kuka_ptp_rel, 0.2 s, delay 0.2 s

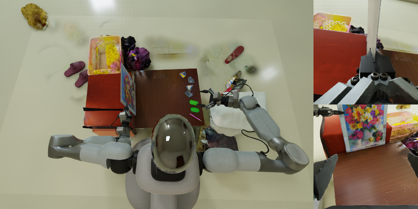R joints 27 0 -77 102 68 13 -58, 392 -212 373, 23 92 -32, 97 -24 0, 90. L joints 27 -14 74 -130 -35 -42 -76, 373 274 262, 98 5 -20, 8 -99 14, 2. Camera -1 49 1401, 31 1 -95, 3 -100 0

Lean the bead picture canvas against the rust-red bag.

R: GRIP(90.1)
L: PTP_REL {A1 1.89, A2 0.48, A3 -2.41, A4 -0.27, A5 -1.41, A6 0.50, A7 1.40}
L: GRIP(40.6)
